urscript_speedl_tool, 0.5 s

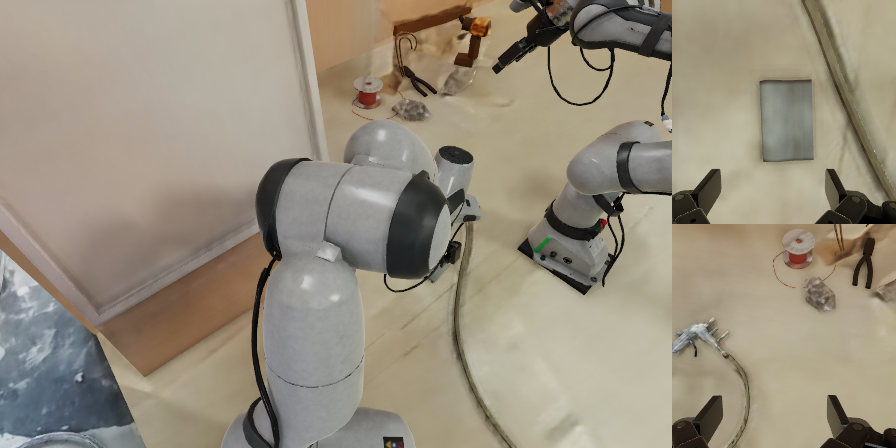R 444 546 983, -32 88 36, 76 1 65, 90. L 244 869 599, 2 100 0, 72 -2 -70, 90. Camera 945, 0 78 63, 100 0 0

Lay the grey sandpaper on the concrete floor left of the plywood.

speedl(in_tool([0.000, 0.000, 0.000, 0.00, 0.00, 0.00]), a=5) # right
rq_move(0) # right
speedl(in_tool([0.039, 0.013, 0.041, 0.01, 0.00, 0.00]), a=5) # left
rq_move(0) # left
